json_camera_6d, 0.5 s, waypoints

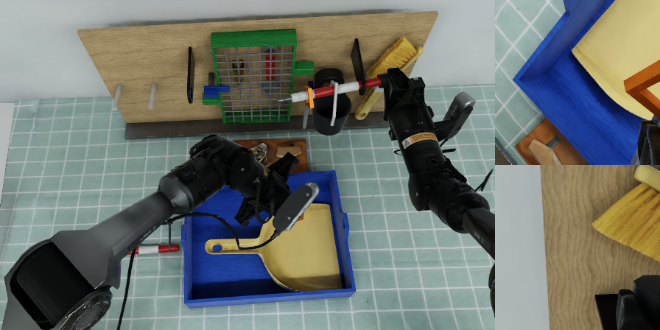R 259 -150 755, -13 -84 52, 5 52 85, 24. L 63 65 775, 42 32 85, -63 77 2, 5. Camera 858, -4 -45 -89
{"right": {"position": [0.259, -0.150, 0.755], "rotation": [0.990, -0.137, 0.020, 0.054, 0.520, 0.852], "gripper": 0.024}, "left": {"position": [0.063, 0.065, 0.775], "rotation": [0.649, 0.547, -0.529, -0.633, 0.774, 0.023], "gripper": 0.005}}

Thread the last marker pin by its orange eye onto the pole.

{"right": {"position": [0.259, -0.150, 0.754], "rotation": [0.991, -0.131, 0.018, 0.053, 0.518, 0.854], "gripper": 0.000}, "left": {"position": [0.044, -0.027, 0.763], "rotation": [0.569, -0.202, -0.797, 0.034, 0.974, -0.222], "gripper": 0.000}}
